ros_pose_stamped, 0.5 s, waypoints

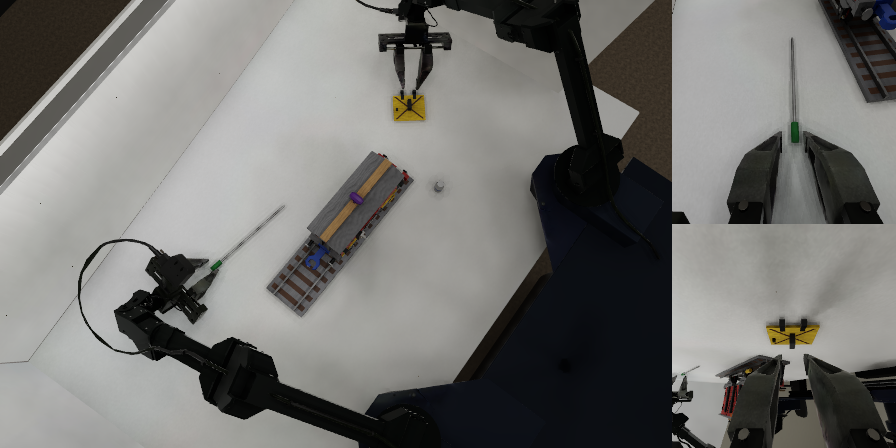R 394 -304 57, -39 49 -78, -79 -62 0, 23. L 499 269 23, -12 -75 -65, -98 17 -2, 23. Camera 177 251 1280, 13 -17 -98, -80 -60 0
right_pose: {position: {x: 0.3944, y: -0.3041, z: 0.0573}, orientation: {x: -0.848, y: 0.413, z: 0.299, w: 0.145}}
right_gripper: {position: 0.0234}
left_pose: {position: {x: 0.4985, y: 0.2695, z: 0.0228}, orientation: {x: 0.581, y: -0.699, z: 0.273, w: 0.314}}
left_gripper: {position: 0.0235}

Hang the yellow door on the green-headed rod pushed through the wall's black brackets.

right_pose: {position: {x: 0.3946, y: -0.3042, z: 0.0576}, orientation: {x: -0.848, y: 0.414, z: 0.299, w: 0.146}}
right_gripper: {position: 0.0221}
left_pose: {position: {x: 0.4950, y: 0.2646, z: 0.0140}, orientation: {x: 0.587, y: -0.696, z: 0.268, w: 0.315}}
left_gripper: {position: 0.0242}
